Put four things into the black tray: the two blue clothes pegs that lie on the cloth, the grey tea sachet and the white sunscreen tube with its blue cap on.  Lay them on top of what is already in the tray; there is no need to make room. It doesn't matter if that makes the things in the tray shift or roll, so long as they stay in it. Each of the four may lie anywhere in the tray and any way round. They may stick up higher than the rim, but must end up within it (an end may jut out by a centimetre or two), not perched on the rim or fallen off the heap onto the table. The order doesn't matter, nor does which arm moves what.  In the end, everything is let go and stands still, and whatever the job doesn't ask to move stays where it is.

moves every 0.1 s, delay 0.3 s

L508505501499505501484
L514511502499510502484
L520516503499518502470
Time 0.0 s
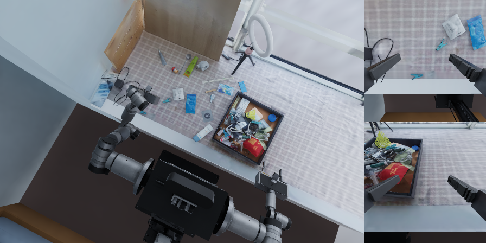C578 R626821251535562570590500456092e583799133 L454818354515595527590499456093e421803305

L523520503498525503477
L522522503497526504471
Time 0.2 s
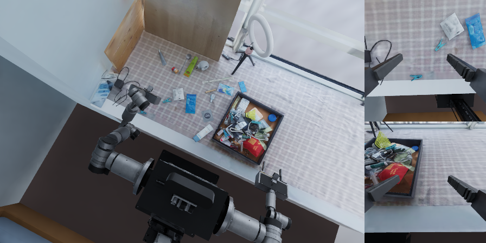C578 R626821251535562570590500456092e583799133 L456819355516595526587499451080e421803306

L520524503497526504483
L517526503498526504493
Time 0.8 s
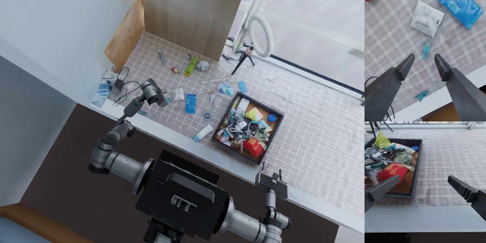C578 R626821251535562570590500456092e583799133 L472834356520597511547500411038e417800310

L498503501
L497501500
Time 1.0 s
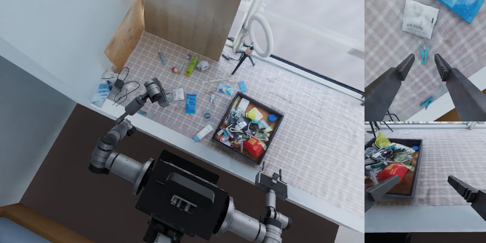C578 R626821251535562570590500456092e583799133 L475839356520598507537500407038e417799311

L496500500
L496500501
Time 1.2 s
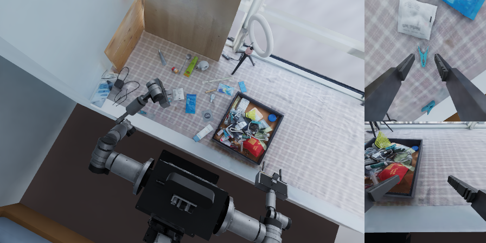C578 R626821251535562570590500456092e583799133 L476841356519598507534500406038e417799311

L497501501
L497501501
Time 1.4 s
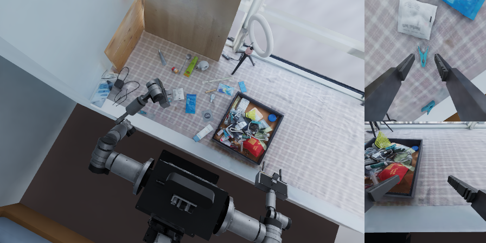C578 R626821251535562570590500456092e583799133 L476841356520598507534500406038e416799311

L497501500
L497501500
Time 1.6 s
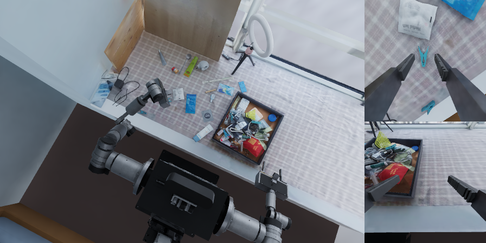C578 R626821251535562570590500456092e583799133 L476841356520598507534500406038e416799311

L498500501
L498500501
L498501500
L498501500
hold
L498500500
L498500501
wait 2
L497510501
L496519501
L496521500
L497520501
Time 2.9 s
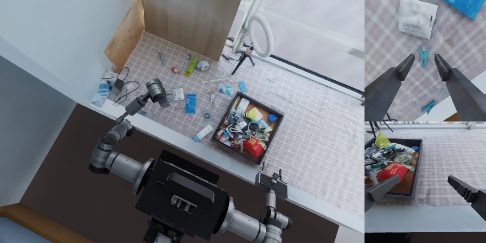C578 R626821251535562570590500456092e583799133 L476842357519598507534500406038e416800311

L498515500
L499510500
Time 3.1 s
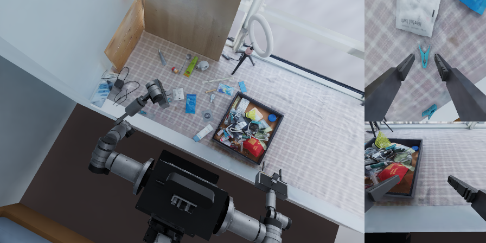C578 R626821251535562570590500456092e583799133 L475846357520598507534500406038e415801309

L500505500499500501469
L499502500499500501469
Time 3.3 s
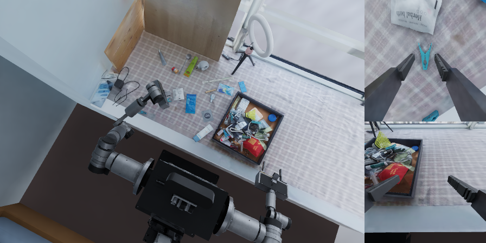C578 R626821251535562570590500456092e583799133 L475849357520598507534500406038e414801308

L500500500500500500480
L500500500500500500490
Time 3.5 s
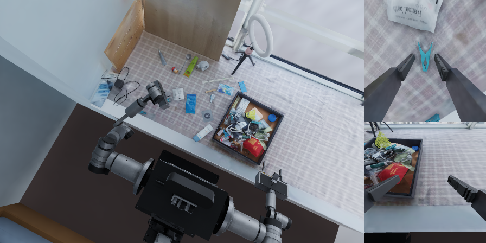C578 R626821251535562570590500456092e583799133 L474851357519598507535500406033e413802307

L499500500500500500490
L499500500500500500490
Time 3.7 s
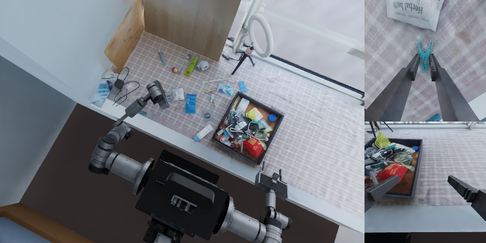C578 R626821251535562570590500456092e583799133 L474852357519598507535500406018e413802308

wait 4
L503489498
L505477497
L518464490500500499490
L530454483500500498490
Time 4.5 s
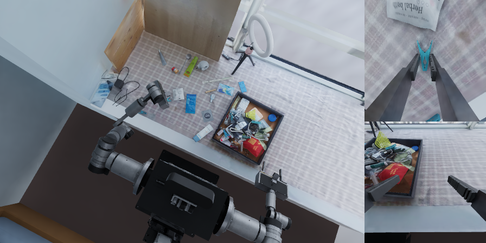C578 R626821251535562570590500456092e583799133 L474852357519598507535500406018e413802308

L542465476500501496490
L549478471500501494490
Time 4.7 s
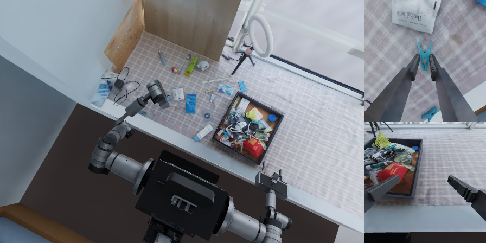C578 R626821251535562570590500456092e583799133 L476845356518598506535499406018e416800309

L553488468499501494490
L554494468499501494490
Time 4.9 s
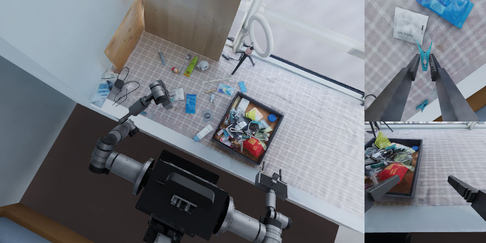C578 R626821251535562570590500456092e583799133 L483836352520598506535499406018e423799311

L553495468499501494490
L554495467499501494490
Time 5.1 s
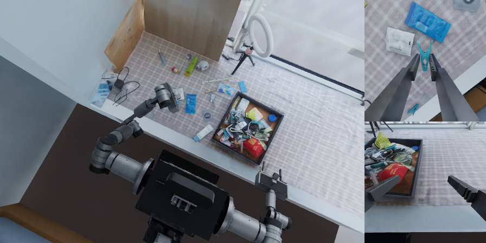C578 R626821251535562570590500456092e583799133 L494832345525597505534497406018e430799309

L553495468499501494490
L554495467499501494490
